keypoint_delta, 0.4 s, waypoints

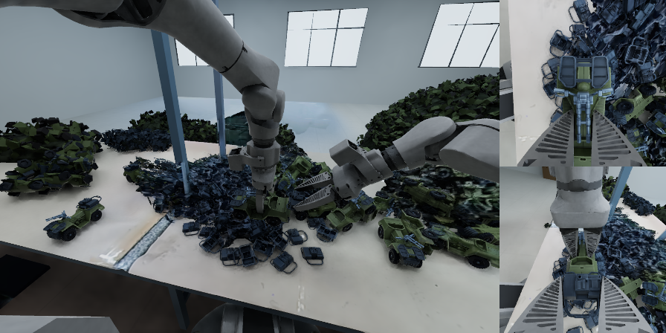R 150 357 492, -71 64 28, 23 -17 96, 66. L 39 414 528, 2 98 18, 23 -18 96, 29. Base. Camera 605, 0 46 89, 100 0 0

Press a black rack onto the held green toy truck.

R500500500509493539491507460 L500500500493505472507495528 B504516477
